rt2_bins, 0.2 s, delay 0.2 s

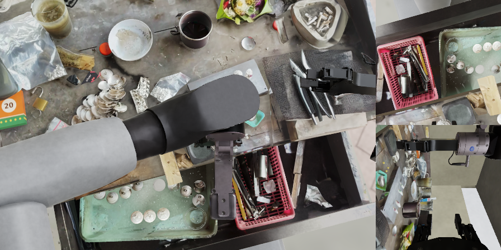R 403 -258 287, 36 93 0, 0 0 100, 40. L 349 -64 192, 0 -1 -100, 24 97 -1, 27. Camera 179 44 1116, 23 -6 -97, -26 -96 0

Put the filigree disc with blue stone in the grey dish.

0 128 128 128 128 128 128 110 129 134 124 127 128 135 255
